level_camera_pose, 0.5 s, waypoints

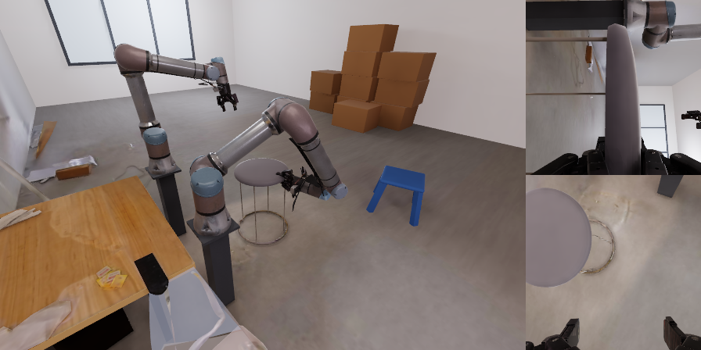R -217 400 1569, 19 98 -5, -86 19 48, 87. L 91 698 1220, -78 2 63, -1 -100 2, 33. Camera 1155, 0 49 87, 100 0 0
R446600642519598495414519548087 L523674555422502563499400502033

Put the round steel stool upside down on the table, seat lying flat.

R446600642520598496414519548087 L498659575425528560478404518000
